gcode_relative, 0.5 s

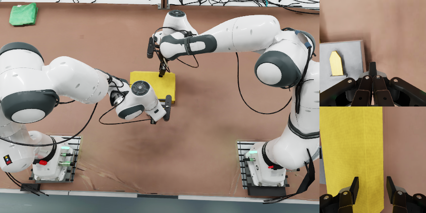R 428 -3 98, -24 18 -95, 97 -5 -25, 50. L 191 11 33, -2 -18 -98, -99 12 0, 0. Camera -142 -15 1094, 35 1 -94, 2 -100 -1

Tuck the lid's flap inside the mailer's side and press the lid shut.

T1 G91 G1 X-0.7 Y11.2 Z-0.8 A0.3 B0.0 C1.3 S49.6
